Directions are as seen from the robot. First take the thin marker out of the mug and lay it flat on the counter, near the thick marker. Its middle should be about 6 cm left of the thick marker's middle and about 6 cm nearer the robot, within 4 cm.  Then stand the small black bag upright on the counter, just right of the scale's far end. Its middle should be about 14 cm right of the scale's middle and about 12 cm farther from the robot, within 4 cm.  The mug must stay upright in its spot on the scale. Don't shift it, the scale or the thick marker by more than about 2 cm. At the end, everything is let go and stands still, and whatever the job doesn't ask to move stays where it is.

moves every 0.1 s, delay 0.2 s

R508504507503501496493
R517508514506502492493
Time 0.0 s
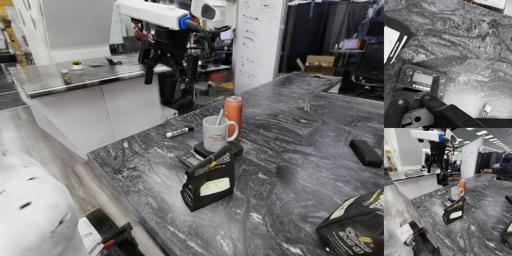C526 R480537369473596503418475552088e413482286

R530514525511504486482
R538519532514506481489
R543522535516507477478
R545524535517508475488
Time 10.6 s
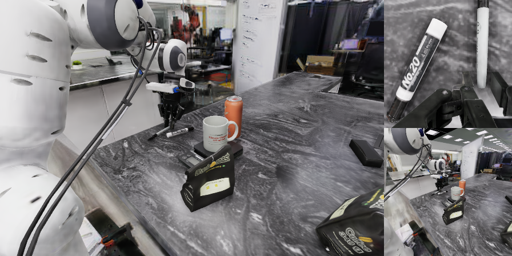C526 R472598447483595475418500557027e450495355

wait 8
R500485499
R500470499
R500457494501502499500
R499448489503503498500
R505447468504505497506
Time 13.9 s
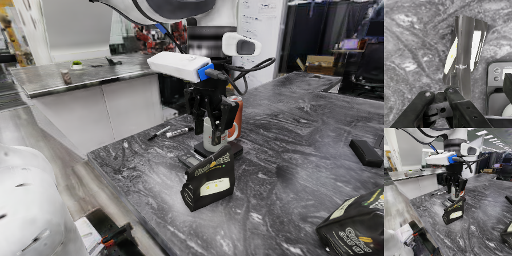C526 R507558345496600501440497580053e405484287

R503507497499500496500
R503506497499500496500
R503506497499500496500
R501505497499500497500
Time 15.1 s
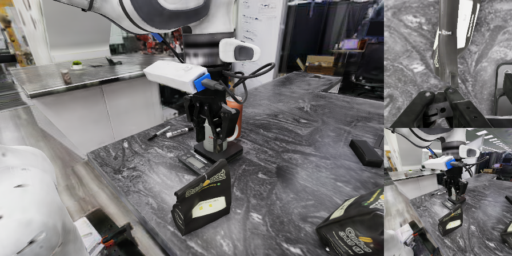C526 R507560343500600500440500580053e401485286

R495500484
R490500467
R485500455500501501500
R481499449
R483513464
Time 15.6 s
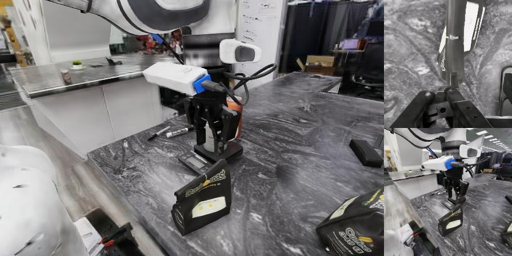C526 R507561337501600498441502580053e399487285

R486527479
R489534492
R494535499
R498524500
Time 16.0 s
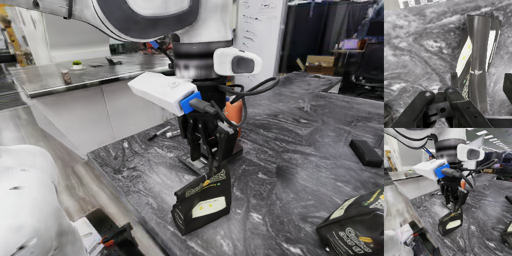C526 R503565328500600499441501581053e393490282

R500513500
R501505499502500500460
R502501499502501500460
R502501499502501500460
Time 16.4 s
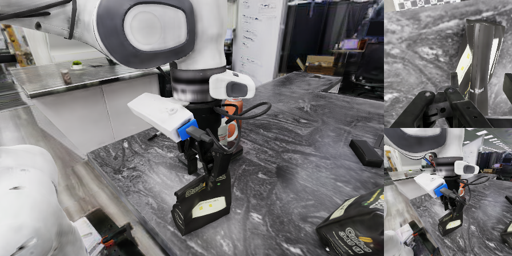C526 R502571329500600499441501580050e392491282

R501501499501500500461
R500500500501500500472
R499500500500499500480
R499500500500499500482
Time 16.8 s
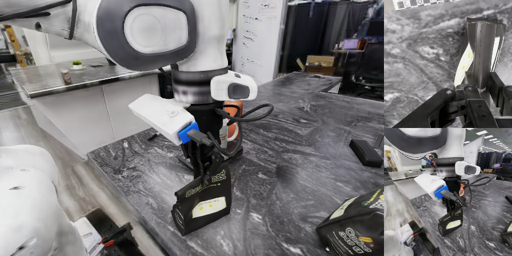C526 R503571328500600500441500581018e392491282

R499500501500499500483
R499493501500500500484
R499486501500500500484
R499474501
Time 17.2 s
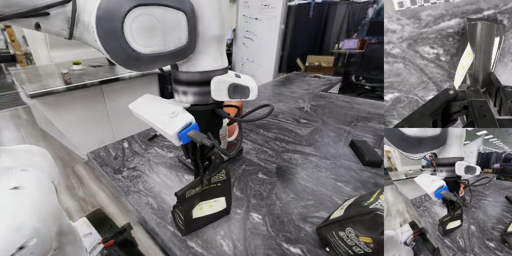C526 R503571328500600500441500581017e392491281

R499462501
R499458501
R498458502
R497469504
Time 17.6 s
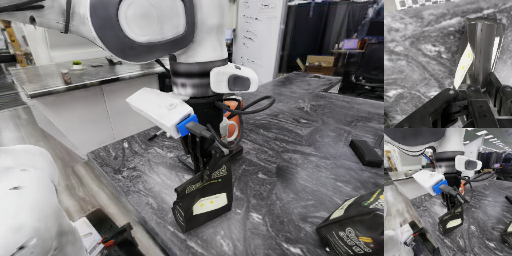C526 R503565327502600501442500581016e391492281

R497479505
R496487506
R496491506499499503490
R496492506499499503490
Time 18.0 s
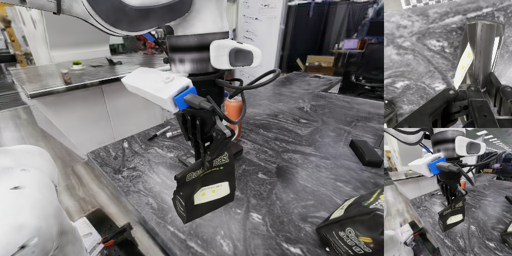C526 R504559327503600501441501581016e391492280

R496492506
R498493506
R499495505
R500498504
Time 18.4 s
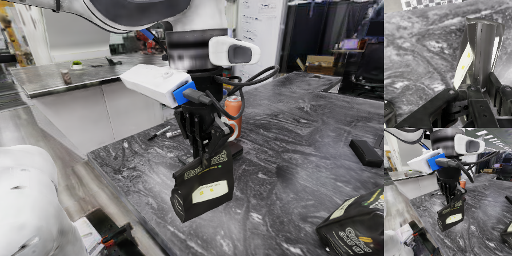C526 R503558328501600500441501580016e392492280

hold
hold
hold
hold
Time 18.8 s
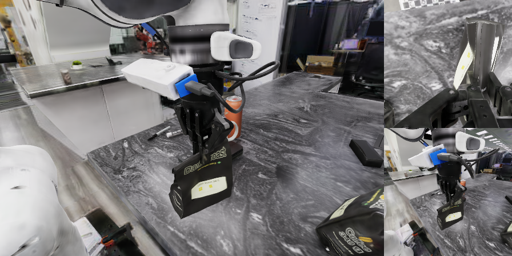C526 R503557329500600500441500581016e393491281

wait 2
R511498509501498499490
R522497518501495499490
R540497535500491499490
R556498549500488500490
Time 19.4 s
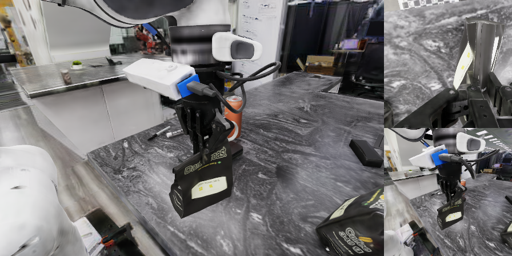C526 R504557330500600500440500580016e396489282

R568501559499486501490
R575503563499485501490
R579504564499485501490
R581503562499485501490
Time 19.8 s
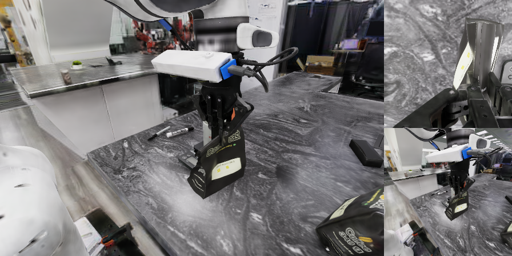C526 R517555345501600501429500571016e410483290

R581501561499485501490
R581499561499485500490
R578504563499485500490
R575509564499485499490
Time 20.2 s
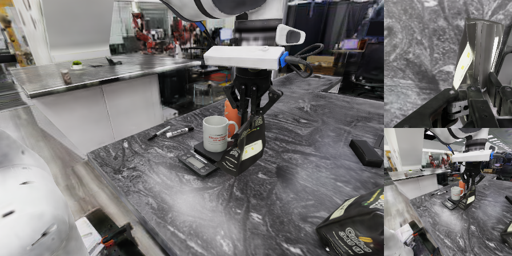C526 R540556365500600501418499557016e434479308

R564519559499486499490
R556526552498487499490
R542530537499491499490
R531530524499493499490
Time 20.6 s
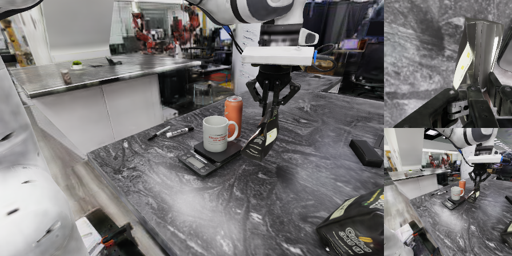C526 R555562382499600500410499544016e449482324

R521524512500496498490
R515517505
R510508501
R508501500
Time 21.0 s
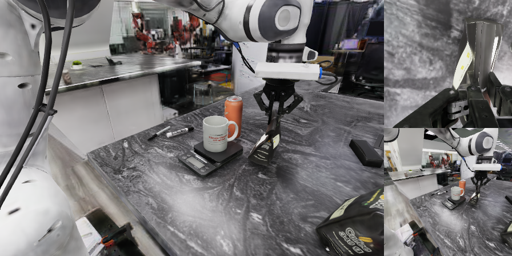C526 R560570387498600499408498540016e456485331

R507500499
R507500499
R506500499
R506501499
R505501498
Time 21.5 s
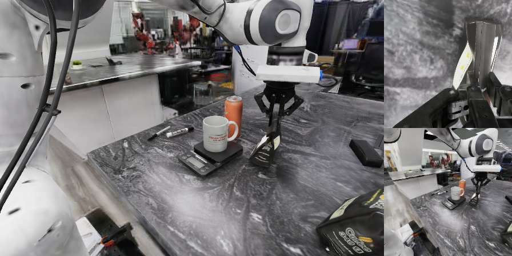C526 R561570387498600499408499540016e457486331

R503501497
R501501497
R499501498
hold
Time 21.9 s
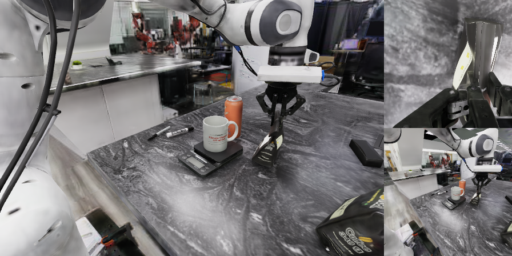C526 R562571387500600500408500540016e457486331

R498500500
R498500500
R498500500
R498500500
R498500500
R498500500
R498500500
R498500500
hold
R498500500500500500534
R499500500500500500534
R499500500500500500533
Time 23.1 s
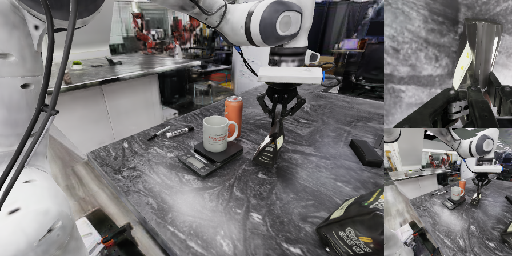C526 R562571387500600500408500540021e457486331

R500499500500500500523
R501484500500501500522
R501469500500501500513
R501449500500501500528
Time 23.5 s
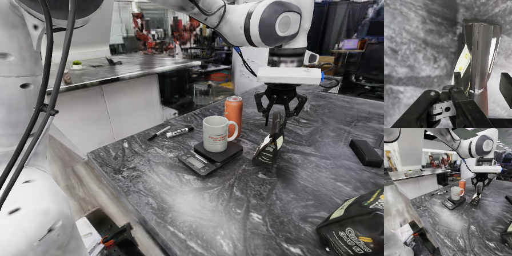C526 R562571387500600500408500540050e456485330

R501434499499501501520
R501435499499501501530
R503442498498501501522
R504464498498501501512
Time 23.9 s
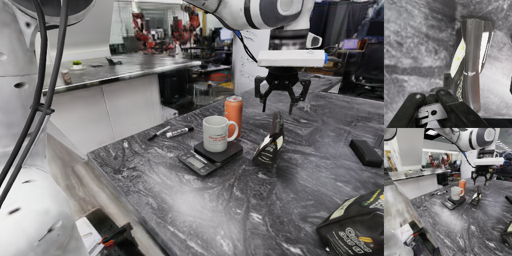C526 R561556387501600502408500540076e455485329

R505482498497501501500
R505495498497501502500
R505500498497501502500
R506501498497501502500
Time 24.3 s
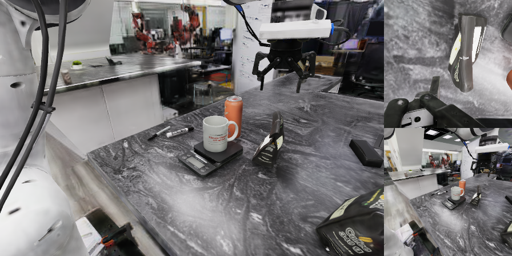C526 R561546387501600502408500539089e454484328

R506500498497501501500
R507500499
R507499499
R505498499
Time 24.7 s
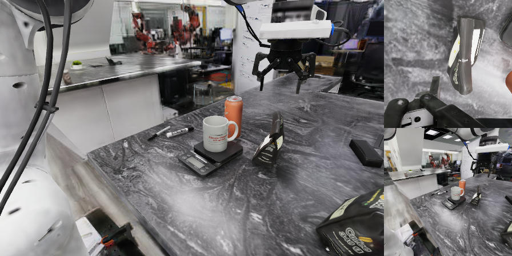C526 R561547387500600501408499539089e455485329

R503497499
R501498499
R499498499
hold
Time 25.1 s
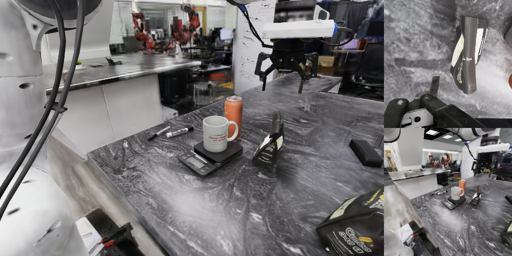C526 R562547387500600500408500540089e457486330

hold
R499500499
R498500499
hold
R498500499
R498500500
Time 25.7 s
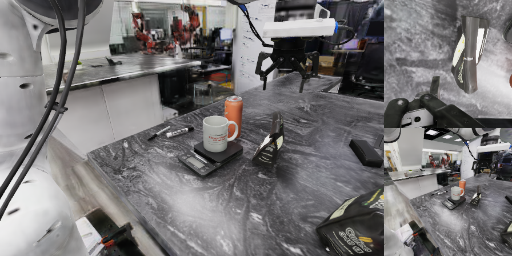C526 R563546387500600500408500540089e457486330

R498500500
R498500500
R498500500
R498500500
R498500500
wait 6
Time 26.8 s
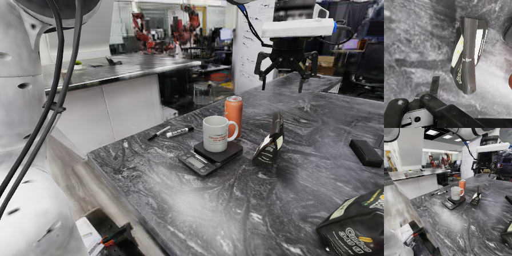C526 R562546387500600500408500540089e456485330

done
